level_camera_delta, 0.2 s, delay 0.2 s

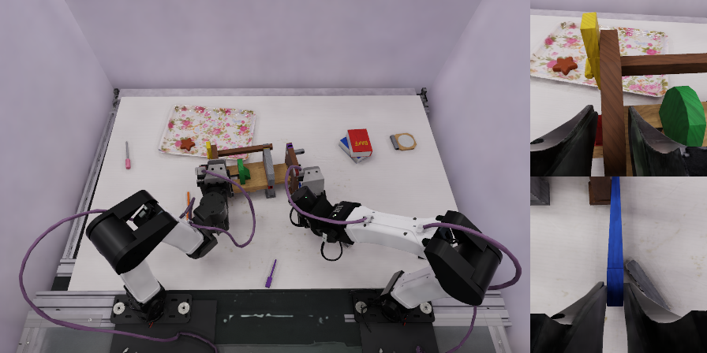R 122 893 441, -8 69 72, 99 -4 15, 14. L -131 828 535, -10 -1 99, 99 -2 10, 31. Camera 952, 0 85 53, 100 0 0

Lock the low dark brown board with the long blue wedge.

R494499498499497503486 L501499500500501500499
